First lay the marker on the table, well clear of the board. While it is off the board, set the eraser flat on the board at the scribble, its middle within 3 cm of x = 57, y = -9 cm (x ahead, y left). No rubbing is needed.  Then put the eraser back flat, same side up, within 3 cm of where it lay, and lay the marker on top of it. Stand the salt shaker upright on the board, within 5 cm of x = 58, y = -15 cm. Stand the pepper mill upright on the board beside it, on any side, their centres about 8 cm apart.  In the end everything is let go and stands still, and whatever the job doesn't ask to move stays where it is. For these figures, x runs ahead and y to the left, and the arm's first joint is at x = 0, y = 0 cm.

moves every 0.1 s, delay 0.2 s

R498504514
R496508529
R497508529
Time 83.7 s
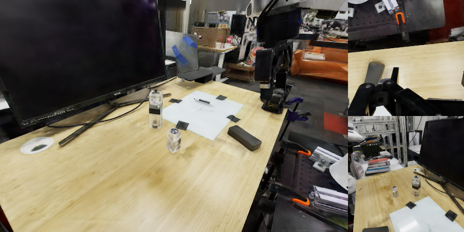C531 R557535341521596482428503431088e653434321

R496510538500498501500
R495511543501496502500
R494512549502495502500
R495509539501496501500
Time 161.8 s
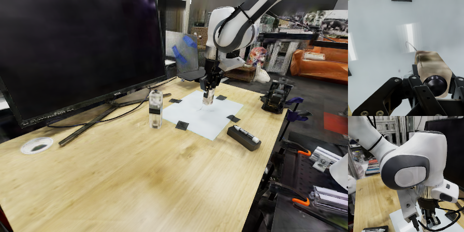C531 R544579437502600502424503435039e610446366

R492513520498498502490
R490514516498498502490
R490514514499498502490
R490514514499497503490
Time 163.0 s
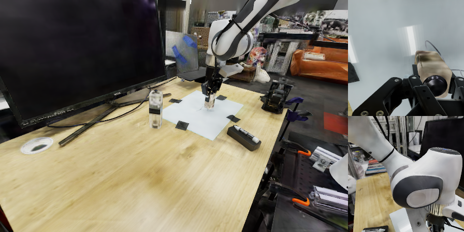C531 R549588445503600500424502435039e607451373

R488503510500498503490
R488503510500498503490
R490503509499498503490
R493503506
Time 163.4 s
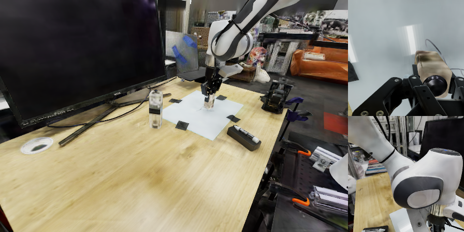C531 R548589446503600500424502435039e607452374

R497502504
hold
hold
R501500498
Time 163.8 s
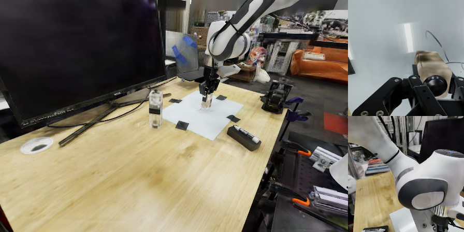C531 R545590448500600500425500433039e606453376

R501500498
R501500498
R501500498
R501500498
R501500498
R501500498
R501500497
R501500497500500500534
R501500497500500500534
R501500497500500500534
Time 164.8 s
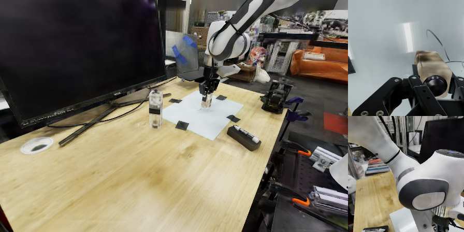C531 R545590449500600500425500433039e606453376

R501500498500500500526
R501499499500500500516
R501499500501500500507
hold
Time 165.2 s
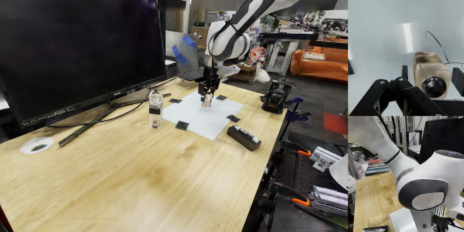C531 R545590448500600499426499433069e606453376

hold
R500498500
R500498500
R501498500
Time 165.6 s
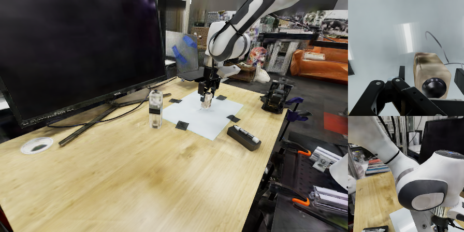C531 R546590448500600499426499433072e606453376

R501498500
hold
R501483500
R501469500
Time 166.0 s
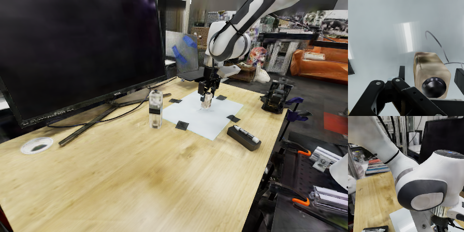C531 R546590448500600500426500433072e606453375

R500447499
R500431496499498498500
R494422489499493498500
R487419484499488498500
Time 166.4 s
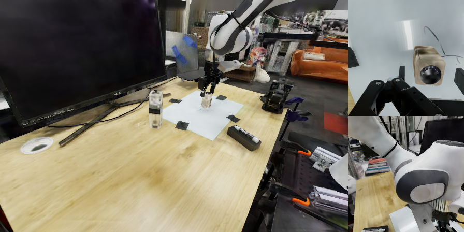C531 R545582449499600501426500433072e609450372

R474428475499484498508
R464438469499481498508
R460458467499482498509
R460474469499484497500
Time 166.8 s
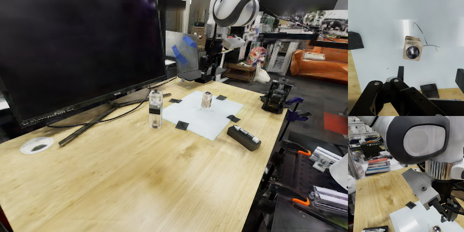C531 R540558444498600501433500426078e614443363

R462486473499486497500
R472493483499489497500
R471497484499489497500
R468499483499489497500
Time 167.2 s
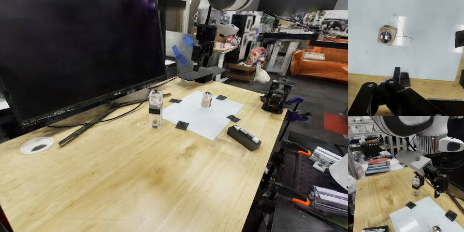C531 R528548433498600501444500417084e615441358

R462501480499488497500
R466502484499490497500
R464503483499490497505
R463504483499489497505
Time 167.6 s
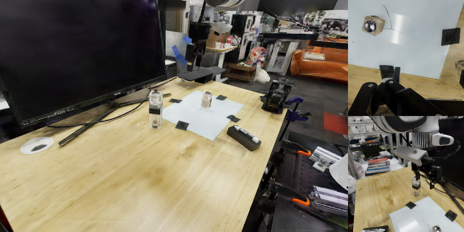C531 R520547426498600501453500412084e612441357

R459504480499488497500
R465504485498490498500
R464504483498490498500
R463505483499489497500
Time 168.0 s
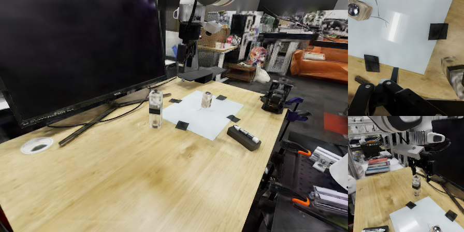C531 R510547419498600501462500408089e609443357

R460505480499488497500
R458506479499488497500
R460506481499489497500
R465507485499491498500
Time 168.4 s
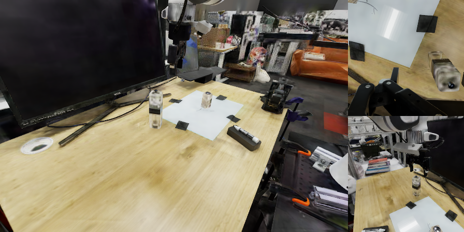C531 R501547412498600501471500404089e605445358

R474506493499494498500
R478506495499495498500
R481506497500496497500
R482506497500497497500
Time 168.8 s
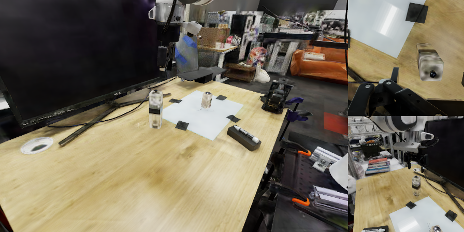C531 R493548406498600500478500402089e600448359

R483506496500497497500
R484506497499498497500
R487506499
R487507500
